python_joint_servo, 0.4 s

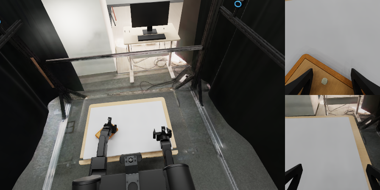R joints 5 4 -1 -105 -6 1 31, 440 -223 107, 94 1 -35, 1 -100 -2, 99. L joints 20 -7 -5 73 10 -11 -44, 566 184 38, 73 -19 -65, -25 -97 0, 58. Camera -113 -51 1202, 65 -4 -76, -11 -99 -3
right.servo_j([0.082, 0.068, -0.022, -1.840, -0.097, 0.013, 0.541])
right.gripper.move(0.099)
left.servo_j([0.356, -0.130, -0.094, 1.282, 0.168, -0.195, -0.771])
left.gripper.move(0.058)

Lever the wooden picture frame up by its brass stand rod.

right.gripper.move(0.059)
left.servo_j([0.351, -0.123, -0.101, 1.300, 0.163, -0.191, -0.779])
left.gripper.move(0.059)
